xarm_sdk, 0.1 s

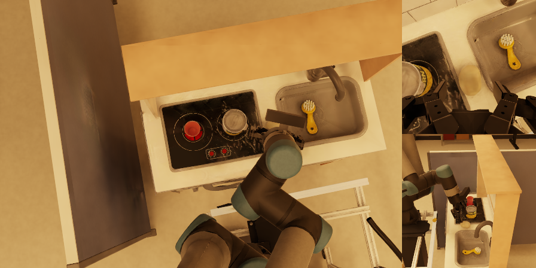R 355 -129 142, 32 -13 -94, -38 -93 0, 68. Camera 212 96 1415, 14 -2 -99, -18 -98 0
arm.set_servo_cartesian([354.8, -128.6, 142.5, -180.0, -20.3, -22.3])
arm.set_gripper_position(680)

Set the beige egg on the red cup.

arm.set_servo_cartesian([362.1, -132.0, 112.6, -180.0, -20.2, -19.3])
arm.set_gripper_position(683)
